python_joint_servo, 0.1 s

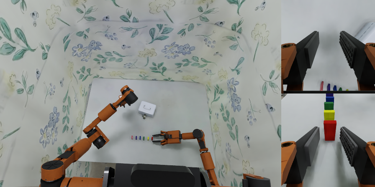R joints 102 -99 79 76 53 -80 97, 323 -30 31, -1 87 -49, 100 1 -1, 33. L joints -122 -97 136 -85 -12 109 -69, 533 184 133, 12 5 -99, 36 -93 0, 34. Camera 38 51 1327, 45 3 -89, 6 -100 0
right.servo_j([1.787, -1.735, 1.386, 1.326, 0.924, -1.390, 1.691])
right.gripper.move(0.033)
left.servo_j([-2.123, -1.693, 2.375, -1.483, -0.205, 1.896, -1.209])
left.gripper.move(0.034)

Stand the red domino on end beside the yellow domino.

right.servo_j([1.784, -1.706, 1.349, 1.340, 0.959, -1.368, 1.710])
right.gripper.move(0.035)
left.gripper.move(0.035)
